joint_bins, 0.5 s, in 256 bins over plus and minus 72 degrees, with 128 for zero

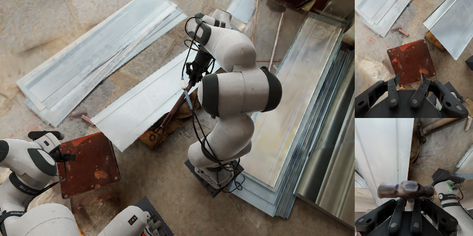R joints -23 2 -17 -127 20 94 24, 341 -414 375, -19 60 -78, -95 -30 0, 23. L joints 6 -26 -1 -150 -7 126 48, 400 271 410, 6 -8 -99, -64 -77 3, 68. Camera -17 -17 1343, 25 -21 -94, -64 -77 0

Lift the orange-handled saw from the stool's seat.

113 146 115 139 119 128 102 0 146 144 139 122 137 146 120 195
